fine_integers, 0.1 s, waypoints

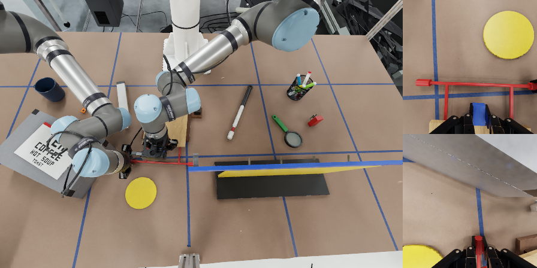R 614 -241 24, -29 5 -96, -95 9 29, 16. L 577 -110 41, 7 -1 -100, -9 -100 0, 25. Camera 849 3 804, -41 7 -91, 6 100 5
61351,-24149,2378,19778,-21778,-3491,1629,57712,-11042,4076,31337,-1432,1167,2518

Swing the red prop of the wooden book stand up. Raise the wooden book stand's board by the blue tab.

60687,-24078,6596,19843,-21735,-3671,27,56714,-10763,10228,31174,-1294,2814,0
